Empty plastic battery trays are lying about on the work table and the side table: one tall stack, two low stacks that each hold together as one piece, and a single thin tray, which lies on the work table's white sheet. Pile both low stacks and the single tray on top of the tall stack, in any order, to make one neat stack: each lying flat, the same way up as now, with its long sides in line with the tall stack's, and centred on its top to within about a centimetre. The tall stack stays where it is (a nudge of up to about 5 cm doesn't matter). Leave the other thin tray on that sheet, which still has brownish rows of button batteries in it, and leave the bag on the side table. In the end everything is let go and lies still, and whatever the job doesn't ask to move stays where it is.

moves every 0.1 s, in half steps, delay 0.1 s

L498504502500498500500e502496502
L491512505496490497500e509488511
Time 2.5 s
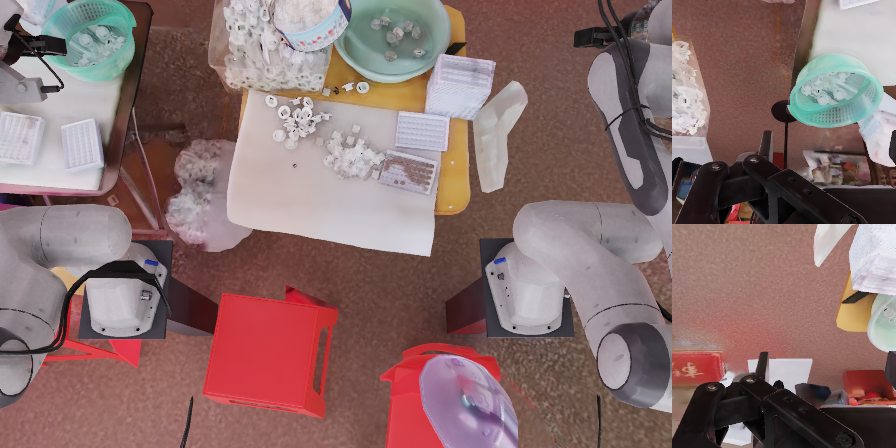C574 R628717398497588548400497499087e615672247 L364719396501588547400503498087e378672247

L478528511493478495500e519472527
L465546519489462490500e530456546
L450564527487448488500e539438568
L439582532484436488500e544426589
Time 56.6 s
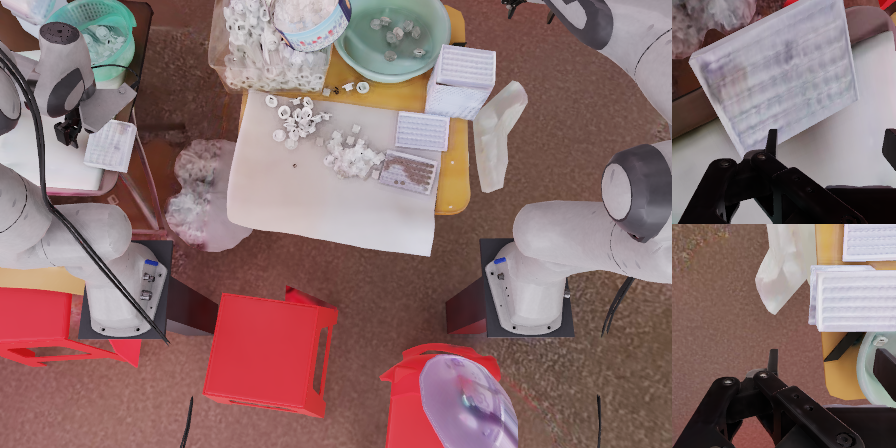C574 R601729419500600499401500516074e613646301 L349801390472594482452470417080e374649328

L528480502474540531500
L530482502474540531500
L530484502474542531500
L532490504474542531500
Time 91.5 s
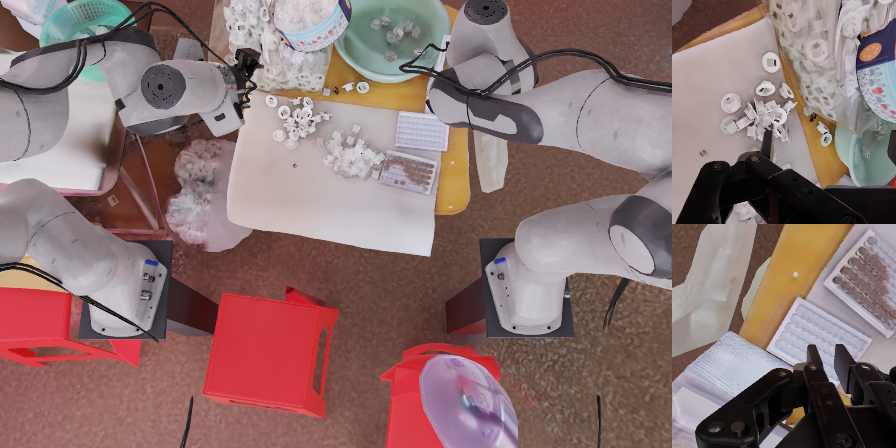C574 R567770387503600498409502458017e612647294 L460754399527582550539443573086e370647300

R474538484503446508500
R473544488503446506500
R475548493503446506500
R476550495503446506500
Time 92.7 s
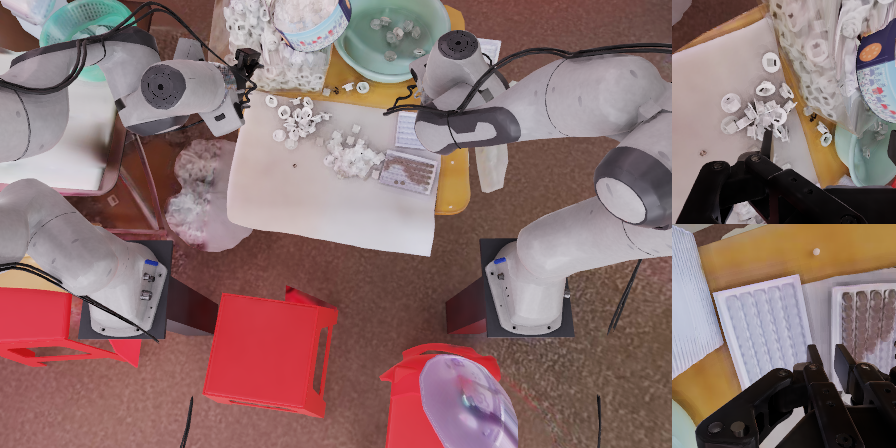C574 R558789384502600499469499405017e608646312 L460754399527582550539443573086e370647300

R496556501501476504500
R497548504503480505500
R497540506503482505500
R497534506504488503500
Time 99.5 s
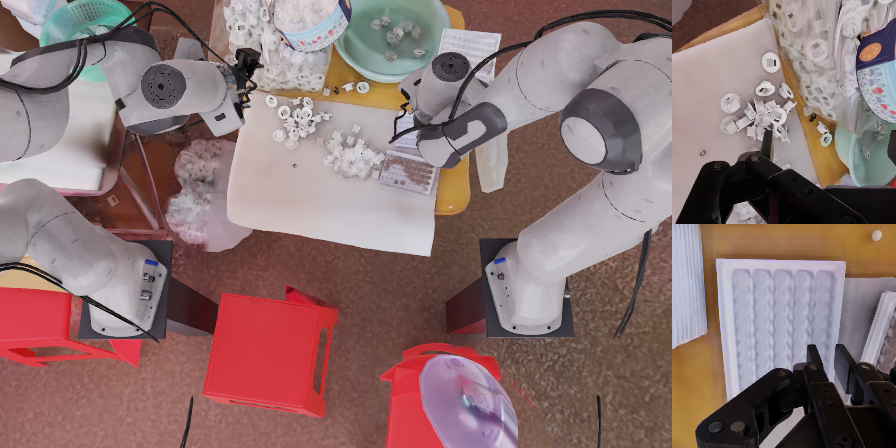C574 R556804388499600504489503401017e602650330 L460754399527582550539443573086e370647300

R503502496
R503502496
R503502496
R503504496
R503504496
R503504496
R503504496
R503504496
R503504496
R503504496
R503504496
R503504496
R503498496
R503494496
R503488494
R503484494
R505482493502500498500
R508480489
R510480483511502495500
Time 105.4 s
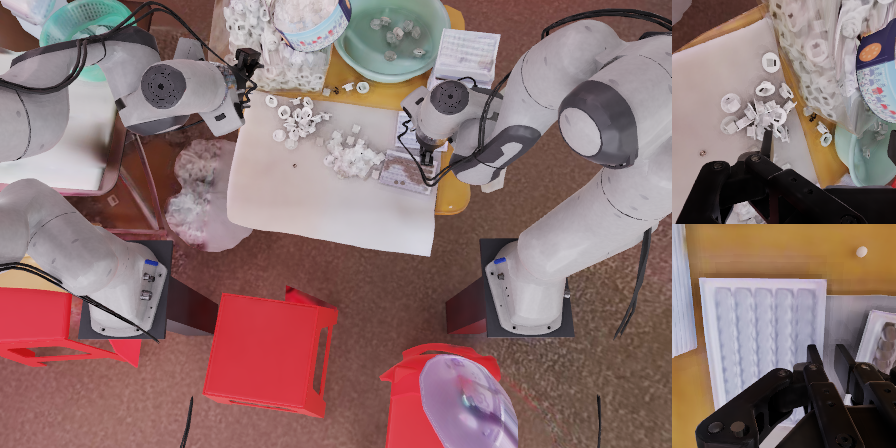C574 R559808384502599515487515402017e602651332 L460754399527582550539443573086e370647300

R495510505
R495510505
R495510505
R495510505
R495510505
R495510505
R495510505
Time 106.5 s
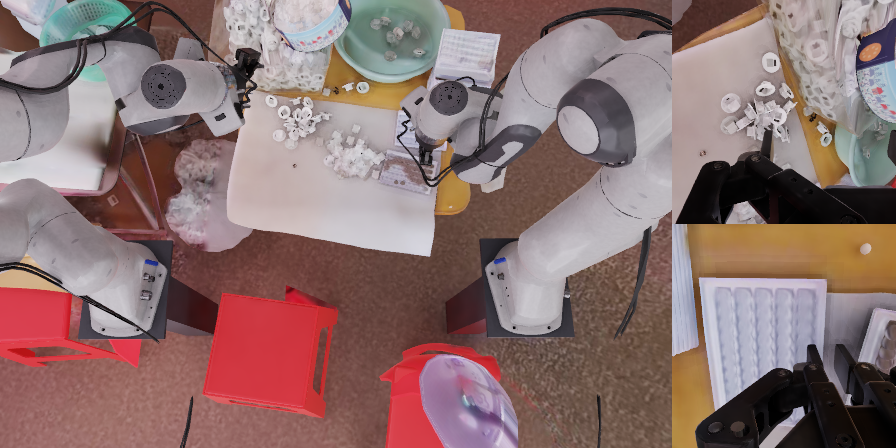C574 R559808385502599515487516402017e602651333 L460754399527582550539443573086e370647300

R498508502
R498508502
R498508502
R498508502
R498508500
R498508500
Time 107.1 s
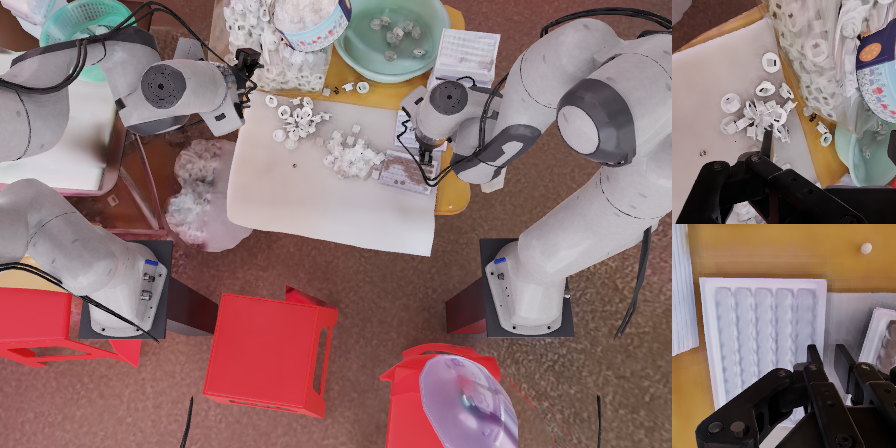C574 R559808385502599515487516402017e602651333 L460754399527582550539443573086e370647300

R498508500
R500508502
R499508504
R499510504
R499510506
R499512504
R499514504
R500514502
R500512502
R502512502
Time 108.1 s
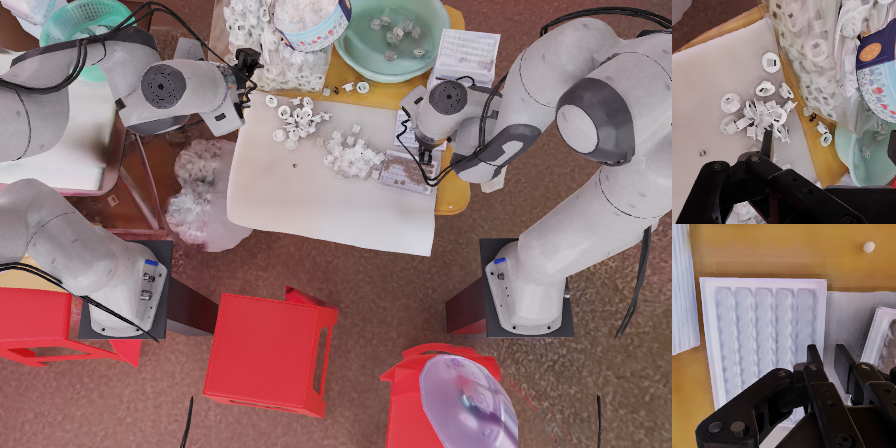C574 R558808385502599516487516402017e602651333 L460754399527582550539443573086e370647300

R502512502
R502512502
R502512502
R502512502
R502512502
R502512502
R502512502
R502512502
R502512502
R502512502
R502512502
R502512502
R502512502498500500483
R502512502498500500483
R500514500498500498486
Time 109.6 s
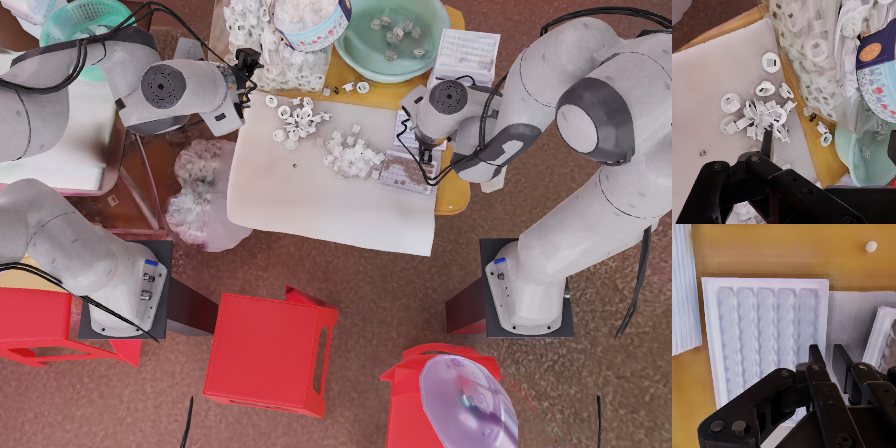C574 R558808387502599516487516402005e602651334 L460754399527582550539443573086e370647300

R501516492496498497495
R503516492
R503516492
R503514492
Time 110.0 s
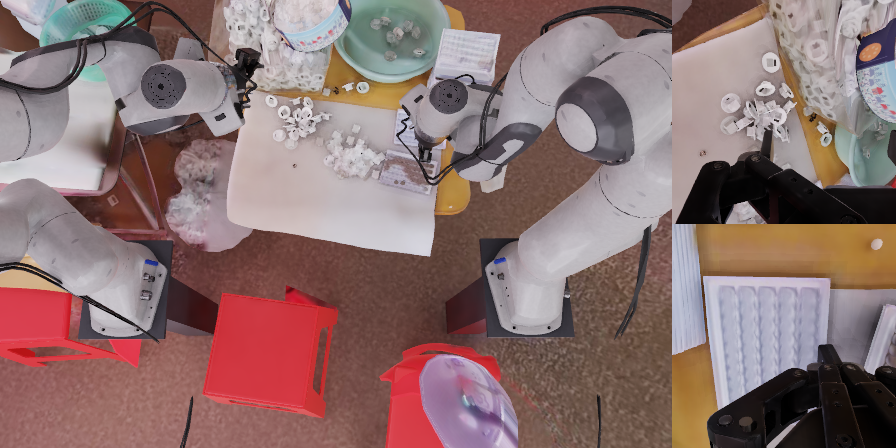C574 R558808387502599516487517402000e602652334 L460754399527582550539443573086e370647300

R503514492
R503514492
R503514492
R503514492
R503514492
R503514492
R503514492
R503514492
R503514492
R503514492
R503514492
R503514492
R503514492
R503514492
R503514492
R503514492
R503514492
R503510492
R503506494
R503502494
R503498494
R503494496496498497514
R503492496
R503492494498498498507
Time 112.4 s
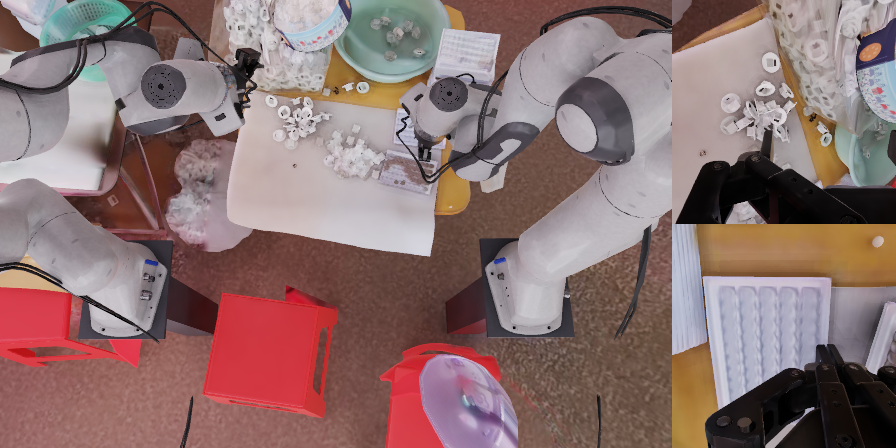C574 R558807388501599516486516402013e602651334 L460754399527582550539443573086e370647300

R503494492
R505492493499498496504
R505492497499498496507
R506494497499498496505
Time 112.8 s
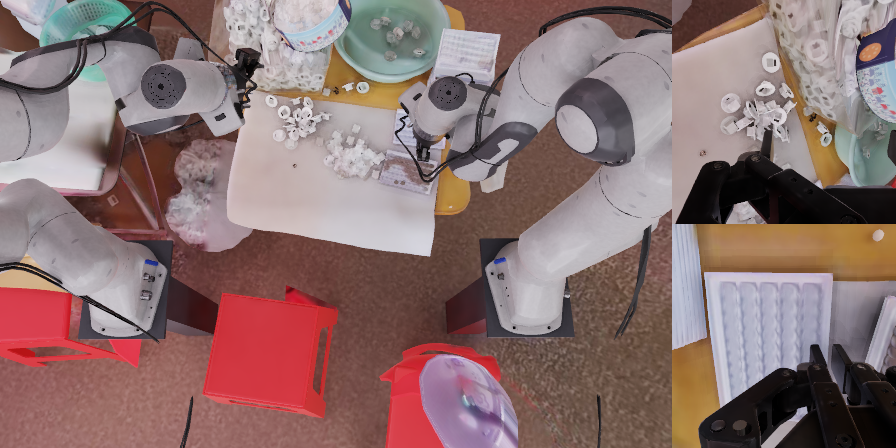C574 R557807387501599516486516402016e602651333 L460754399527582550539443573086e370647300

R508494497
R510494499
R510494499
R510494499
R510494499
R510494499
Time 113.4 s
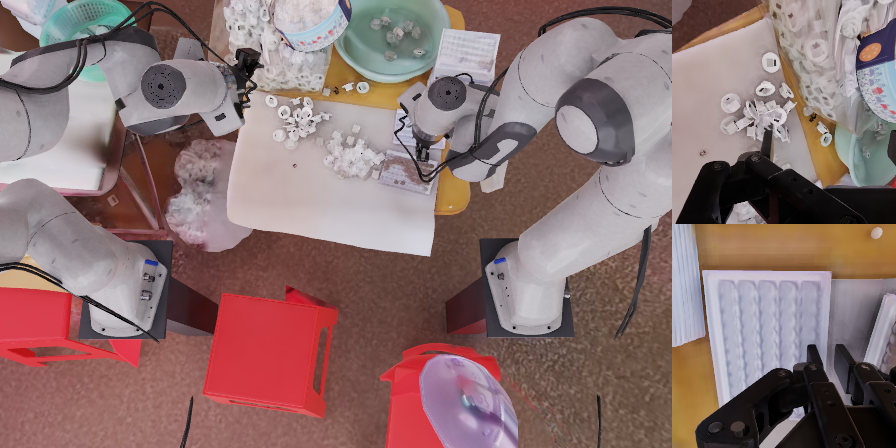C574 R556807387501599515486515402017e601651333 L460754399527582550539443573086e370647300

R508494499
R506494499
R504492501
R504492501
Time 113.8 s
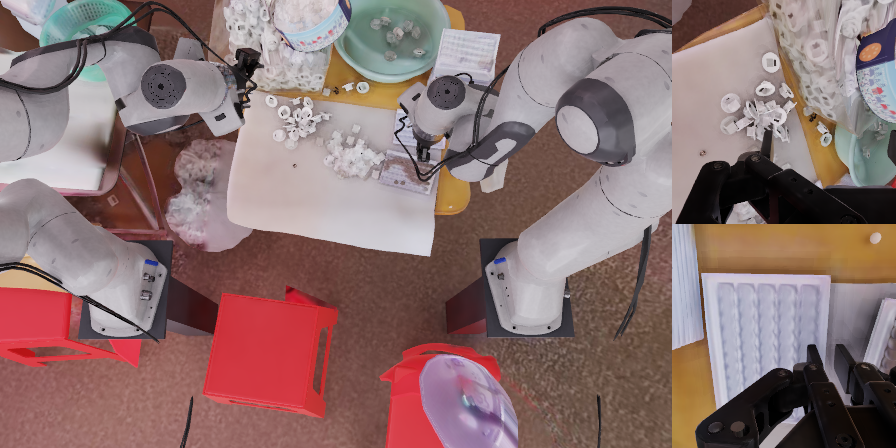C574 R557808387502599514487515402017e602651333 L460754399527582550539443573086e370647300

R504492501
R504492501
R504492501
R504492501
R504494501
R502496500
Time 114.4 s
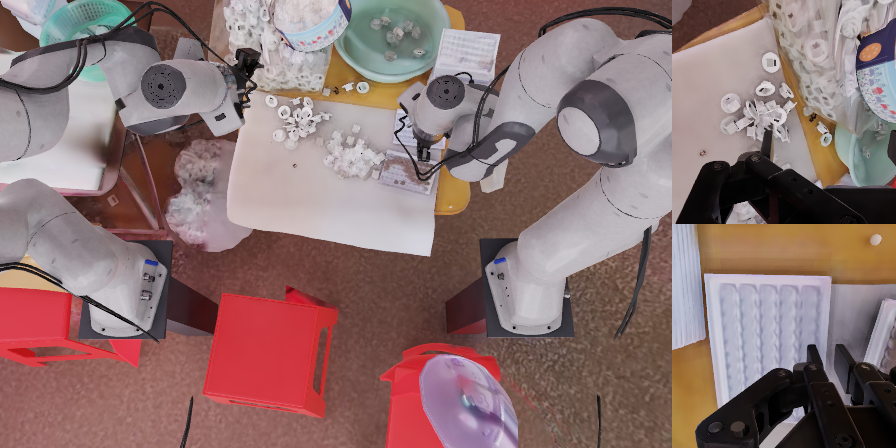C574 R557807387502599515488515402017e602651333 L460754399527582550539443573086e370647300

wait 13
R500502500
R500504502
R500506502
R500508502
R500508502
R500510502
R499512504
R499512504
R499514504
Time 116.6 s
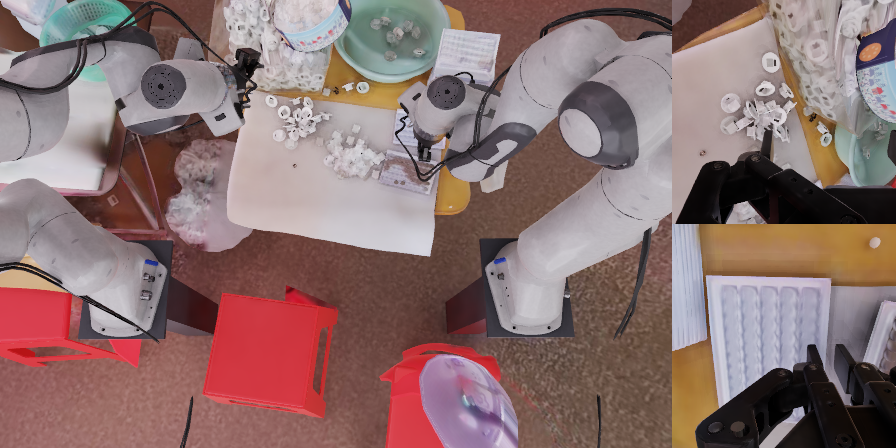C574 R558807387503599515488515402017e602651332 L460754399527582550539443573086e370647300

R499514504
R499516504
R499518504
R497518504
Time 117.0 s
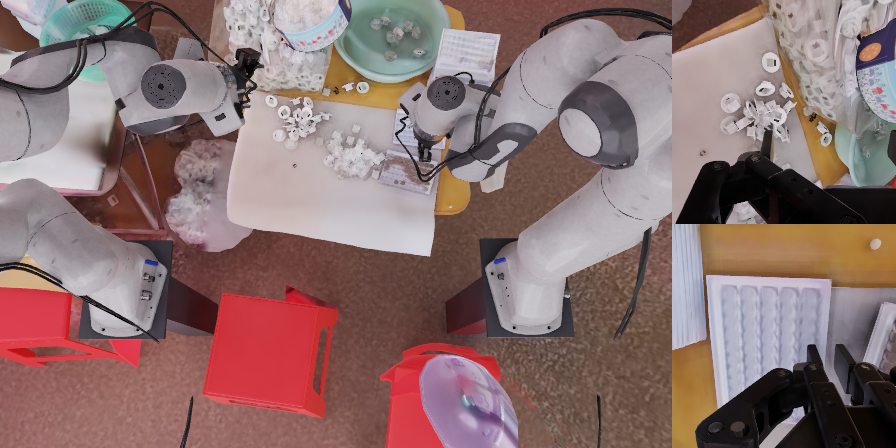C574 R558807387503599515489515402017e602651332 L460754399527582550539443573086e370647300

R497518504
R495518505
R493518505
R491518507
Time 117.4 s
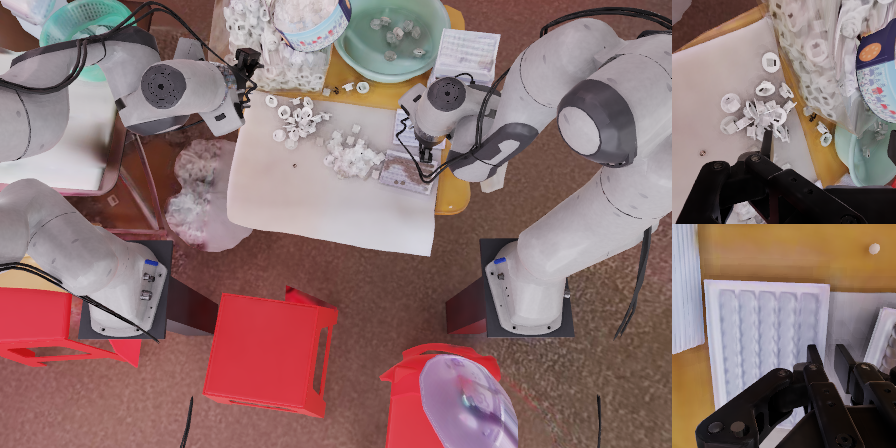C574 R559808386503599515489515402017e602651333 L460754399527582550539443573086e370647300

R491518507
R491518507
R489518507
R489518507
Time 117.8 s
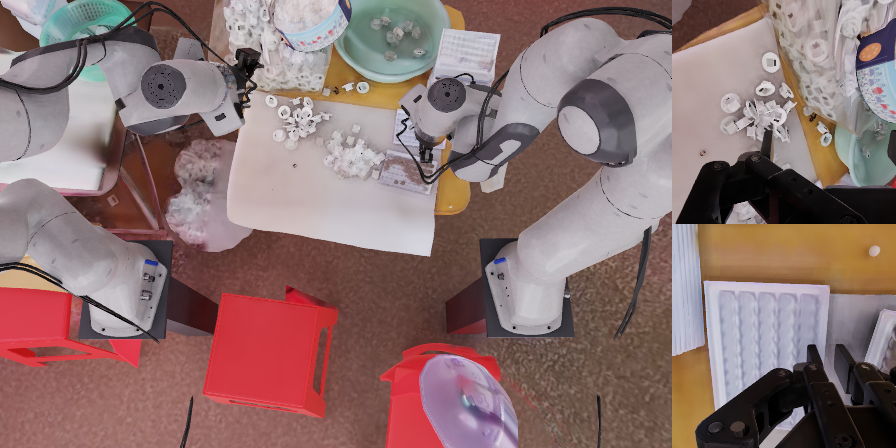C574 R559808386504599515489516402017e602651333 L460754399527582550539443573086e370647300

R489518507
R489518507
R489518507
R489516507
R489516505
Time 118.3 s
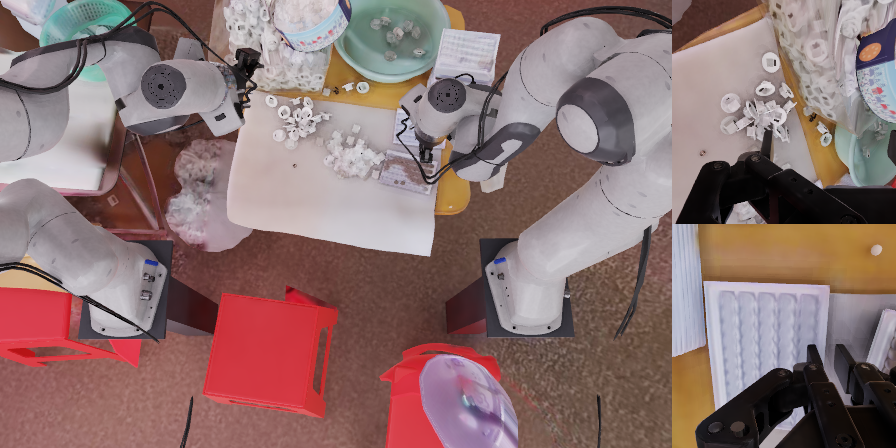C574 R559808387503599516488516402017e602651334 L460754399527582550539443573086e370647300

R490514503
R492514501
R492514501
R492514501
R492514499
R492514499
R492514499
R492514499
R492514499
R492514499
R492514499
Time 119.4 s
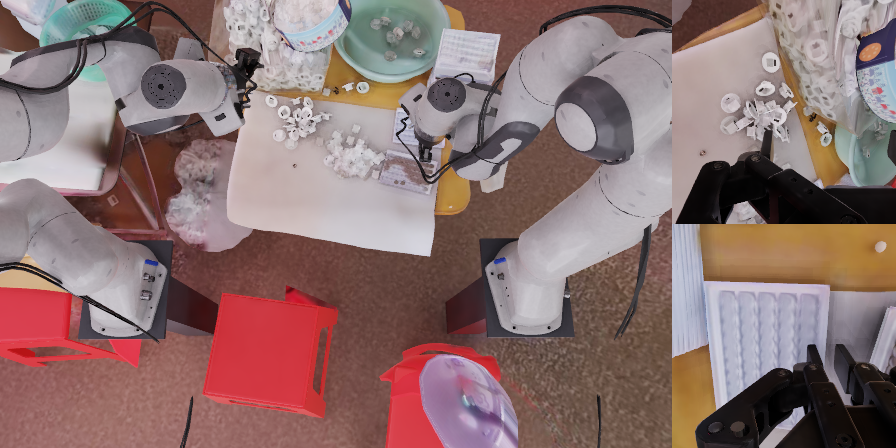C574 R558808387503599516488516402017e602652334 L460754399527582550539443573086e370647300

R496514497
R501514496
R507512493
R515512490
R522512487
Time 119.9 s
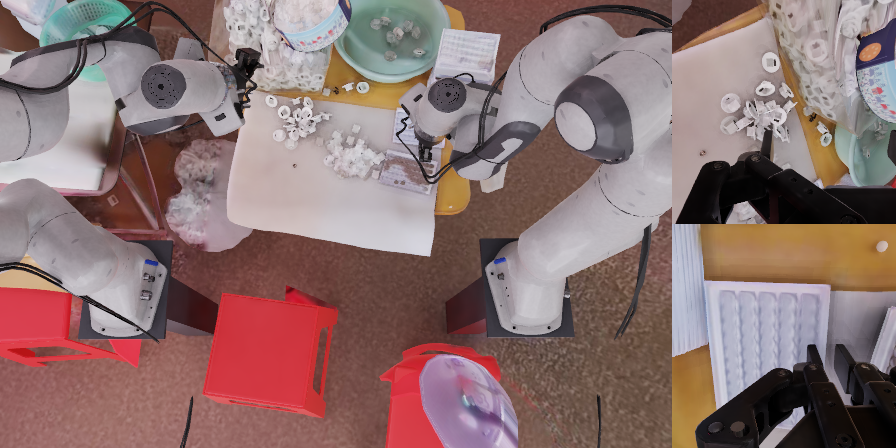C574 R558808387502599516488517402017e602652334 L460754399527582550539443573086e370647300

R528512484
R528512484
R533512480
R537512479
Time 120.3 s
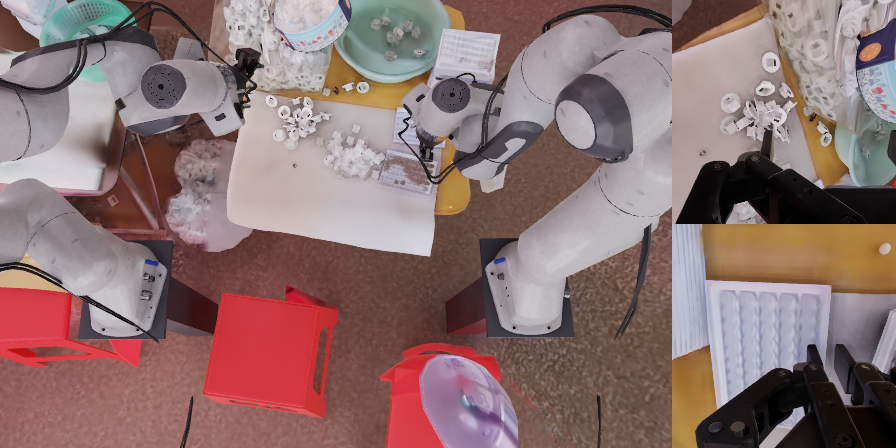C574 R559808388501599517489517402017e602652334 L460754399527582550539443573086e370647300

R537512477496502497500
R542512475495504495500
R546510472495504495500
R544510472495504495500
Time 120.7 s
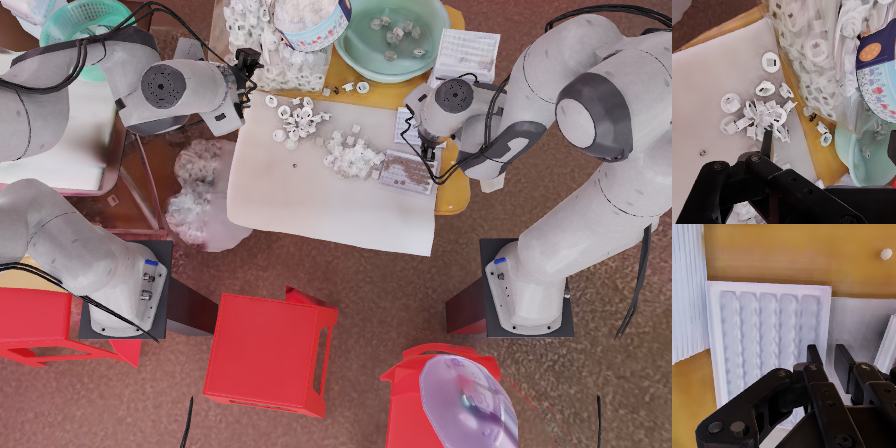C574 R560808388500599517489517402017e602652335 L460754399527582550539443573086e370647300

R542510471495502495500
R540512473495502495500
R536512473495502495500
R534512474495502495500
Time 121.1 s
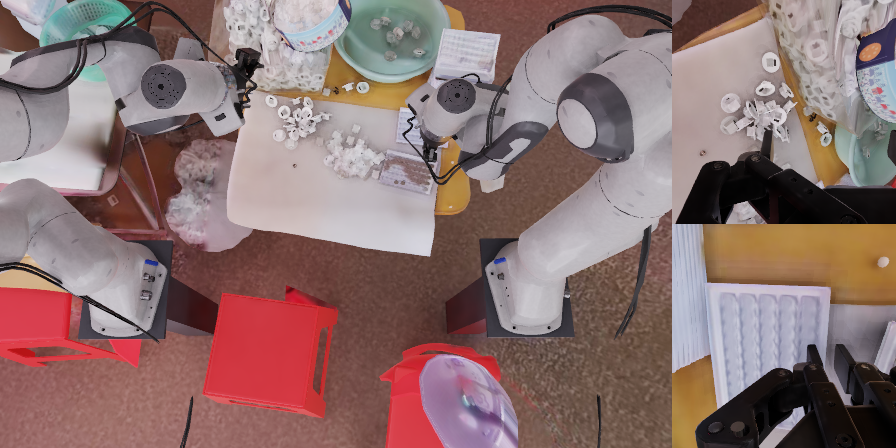C574 R561808388501599517488517402017e603651334 L460754399527582550539443573086e370647300

R534510474495500495500
R534510474
R532510474
R532510474
R532510476
R532510476
R532510476
R532510476
R530510476
R530510476
R530510476
R530510476
R530510476
R530510476
R529510478
R529510478
R529510478
R529510478
R529510478
R530508476
R532506474
R534506474
R536506473
R538506471
R542506471
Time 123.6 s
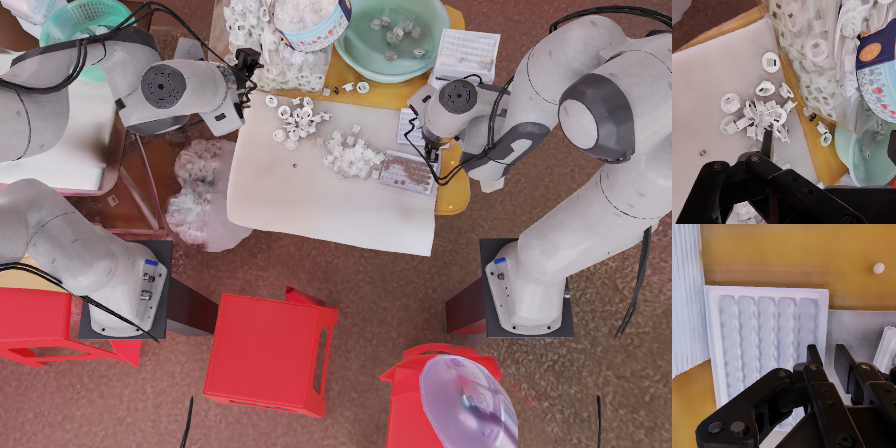C574 R562808387501599517487517402017e603651334 L460754399527582550539443573086e370647300

R546506470
R551506469
R553508467
R553508467
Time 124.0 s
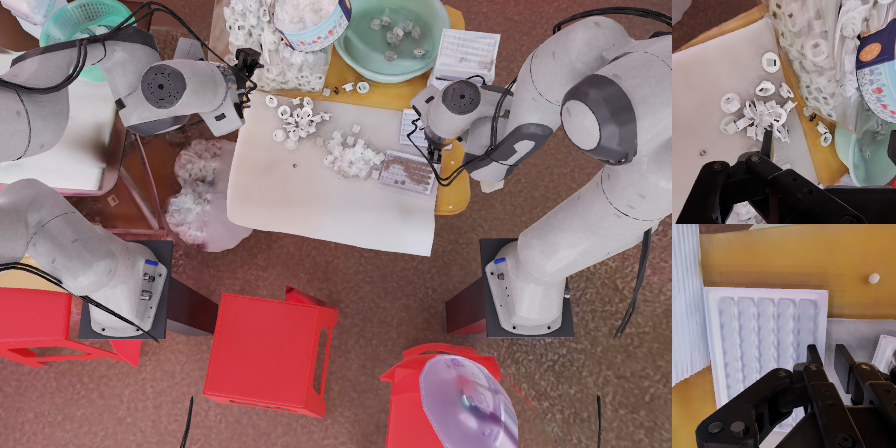C574 R564808386501599517487517402017e604651333 L460754399527582550539443573086e370647300

R551508467
R551508467
R551508467
R551508467
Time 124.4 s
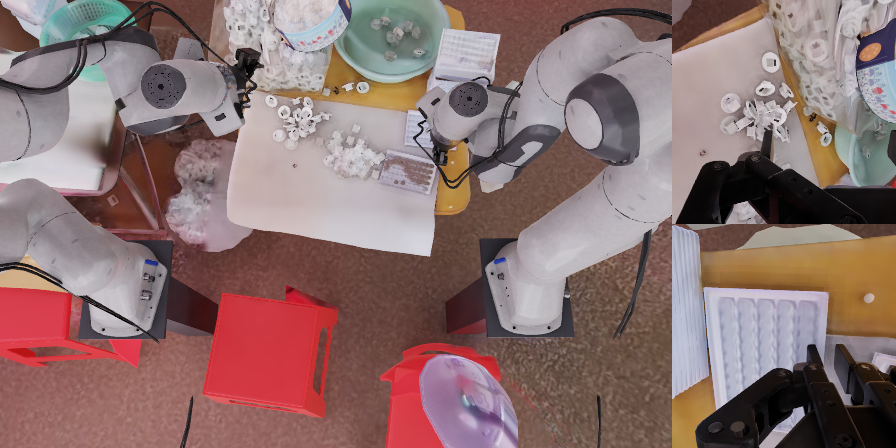C574 R568808385501599517489517402017e605650332 L460754399527582550539443573086e370647300

R551508467
R549508466
R549506466
R549506464
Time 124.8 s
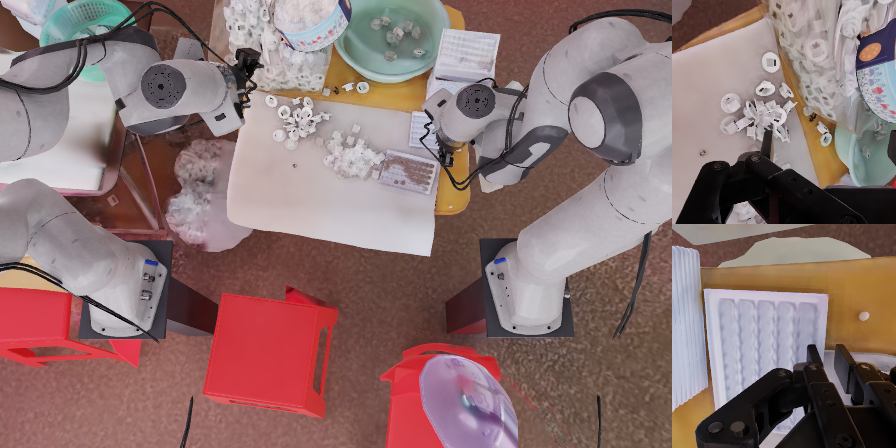C574 R571808384501599517489517402017e607650332 L460754399527582550539443573086e370647300

R549506464
R547506464
R541506467
R539506469
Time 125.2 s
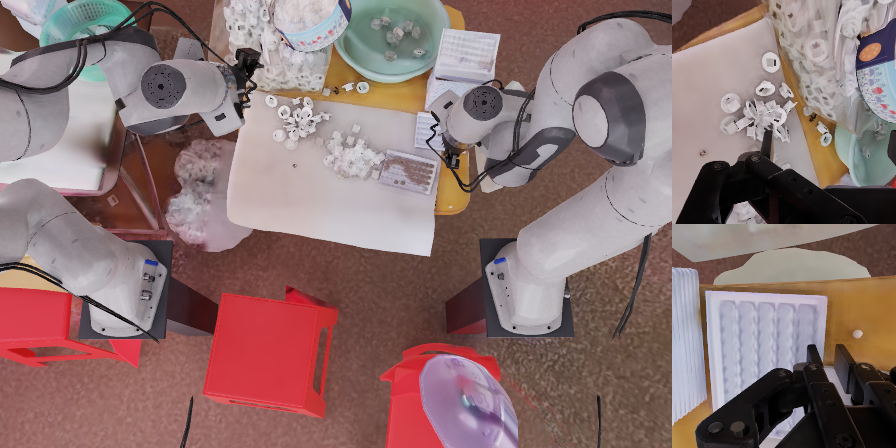C574 R574808383502599516489516402017e608650331 L460754399527582550539443573086e370647300

R537506469
R534506470
R534506470
R536506471
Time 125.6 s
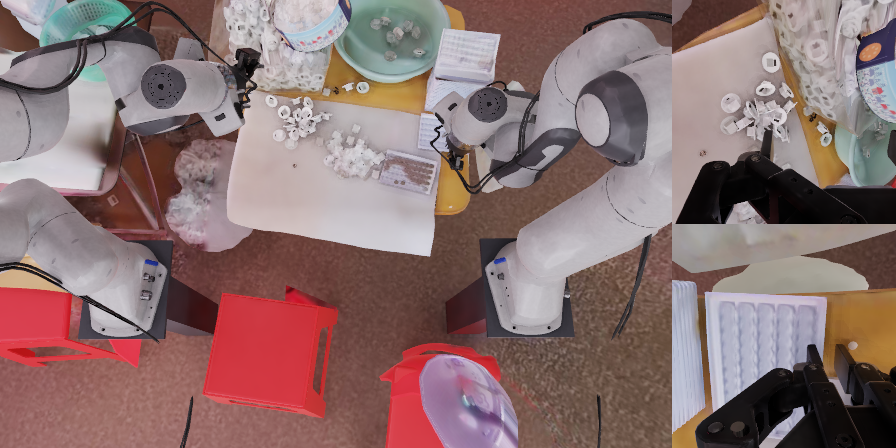C574 R577808382502599516489516402017e609649330 L460754399527582550539443573086e370647300

R532506470
R528506472
R524506473
R522504475
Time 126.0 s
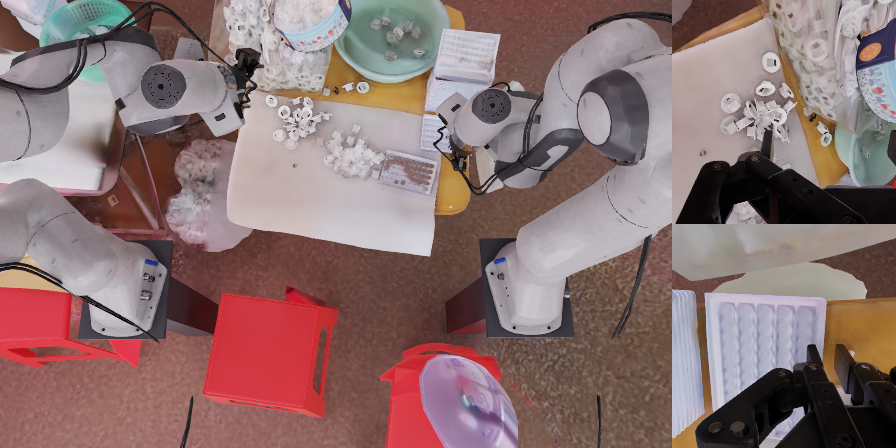C574 R578809382502599516489516402017e609649330 L460754399527582550539443573086e370647300

R522504475
R520504474
R519504476
R519504476
R519504476
R519504476
R519504476
R519504476
R519504476
R519504476
R519504476
R519504476
R517504476
R517504478
R521504477
R524504473
R528504472
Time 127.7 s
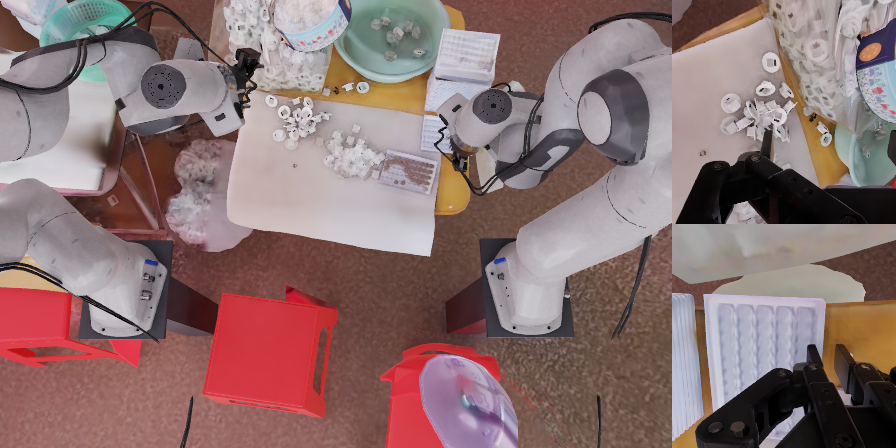C574 R579809381502599516489516402017e610649330 L460754399527582550539443573086e370647300

R530504470
R533506468
R533506468
R533506468
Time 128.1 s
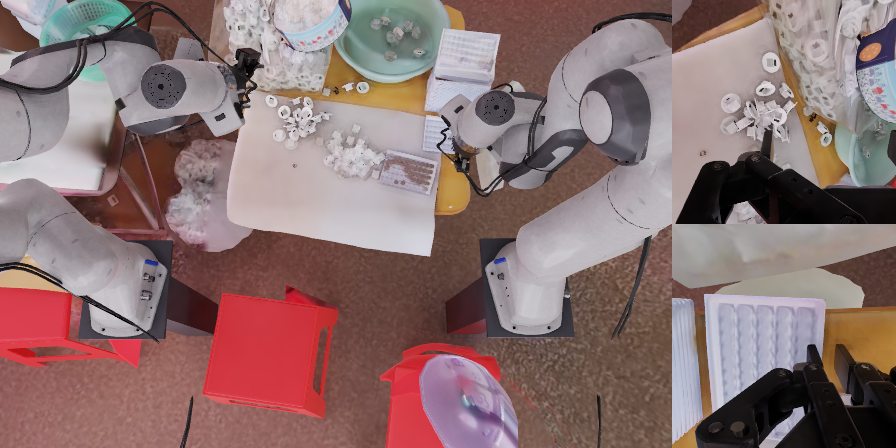C574 R580809381502599516489516402017e610649330 L460754399527582550539443573086e370647300

R531506468
R528506470
R524506471
R520506472
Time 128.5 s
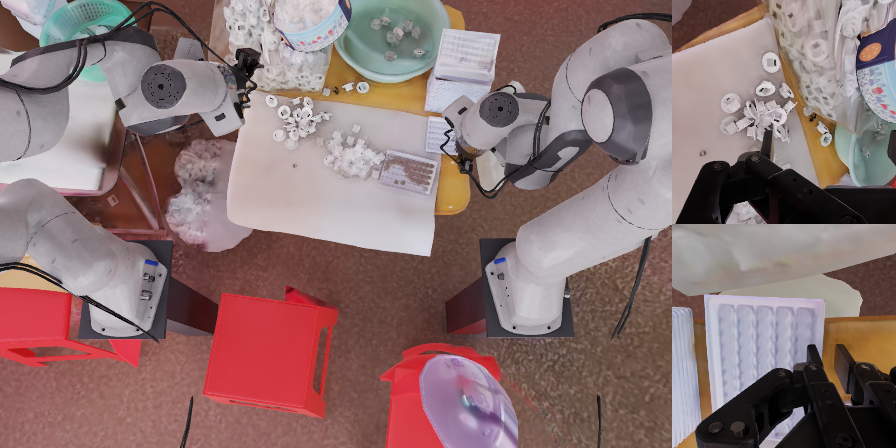C574 R582809380502599516489516402017e611649330 L460754399527582550539443573086e370647300

R520504474
R518504474
R518504474
R518504474
R518504474
R518504474
R518504474
R518504474
R518504474
R518504474
R518504474
R515498480
R512494484
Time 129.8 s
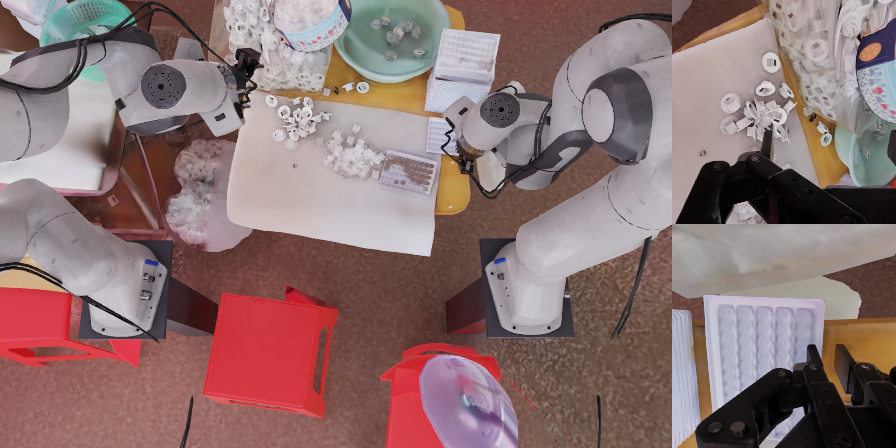C574 R582809380502599516489516402017e611649329 L460754399527582550539443573086e370647300

R510488487
R505482491
R503476494498500498500
R500470498498500498500
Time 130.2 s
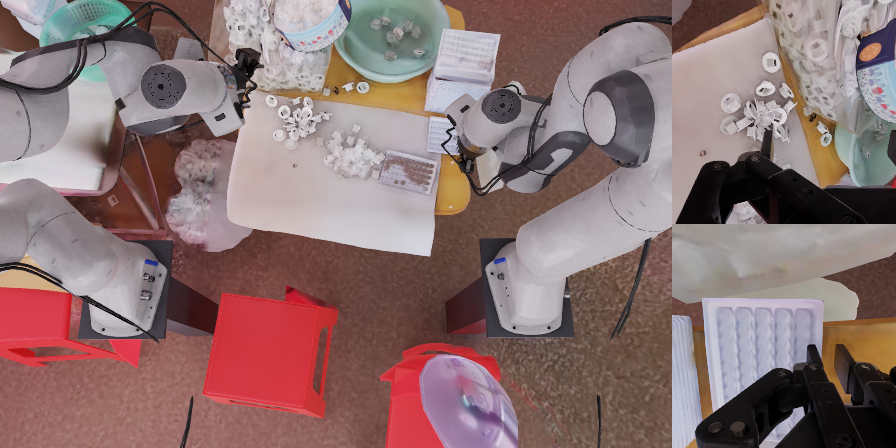C574 R583808380502599514486514402017e611649328 L460754399527582550539443573086e370647300

R502460502492504499500
R508450503484508500500
R512442504477518505500
R510434499470526510500
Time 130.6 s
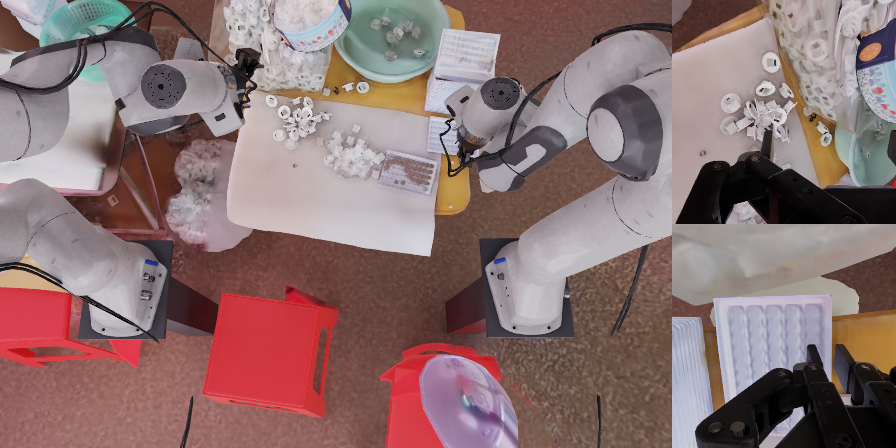C574 R583806382503600509481510402017e611648324 L460754399527582550539443573086e370647300

R503440496476534515507
R498448498481538520507
R499460494485544520509
R499466492485546520500
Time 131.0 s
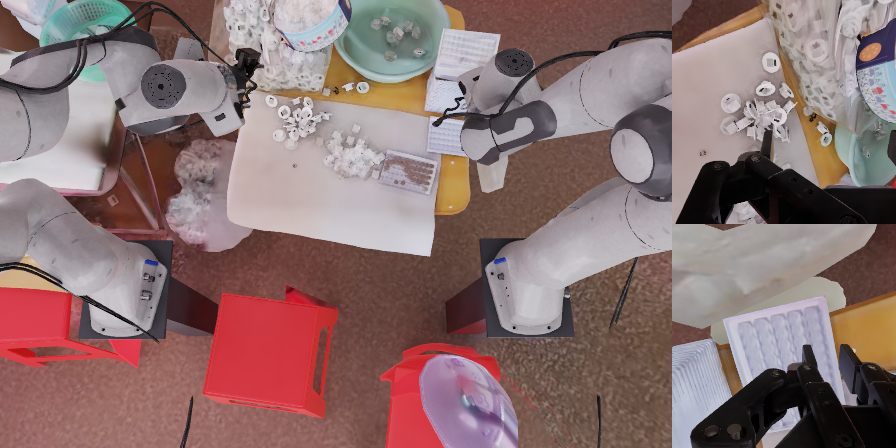C574 R585799384498600499462498407025e616646317 L460754399527582550539443573086e370647300

R499468494485548520510
R495468495487548520505
R492472497487550520509
R490474497487552520500
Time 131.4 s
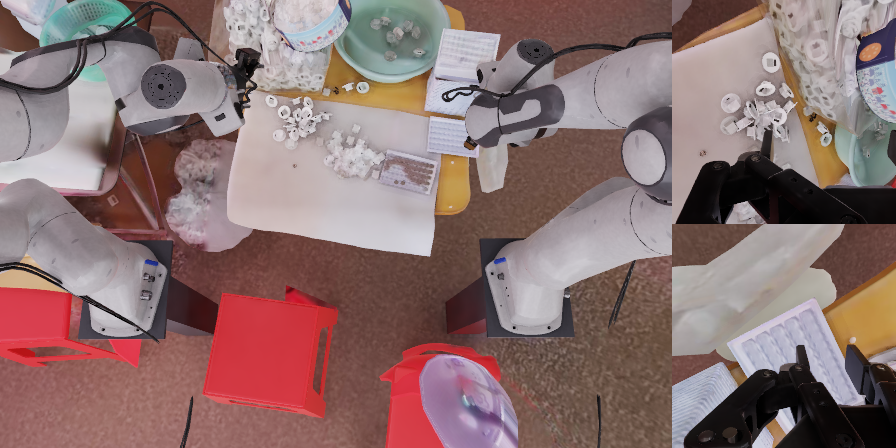C574 R587797385488599495439488421035e620646315 L460754399527582550539443573086e370647300

R488478496487552522512
R488480496485554522508
R488484498485554522516
R486486498487554522509
